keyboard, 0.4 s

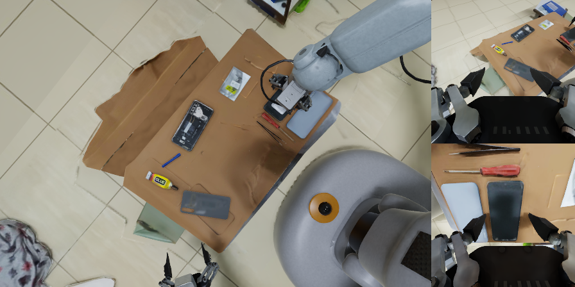R 221 935 201, 0 100 -1, -76 1 65, 88. L -83 804 -233, -23 68 69, 95 0 32, 92. Camera 966, 0 100 6, 100 0 0

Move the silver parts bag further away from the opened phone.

R> a43 r17 w17 k5 q2 j4
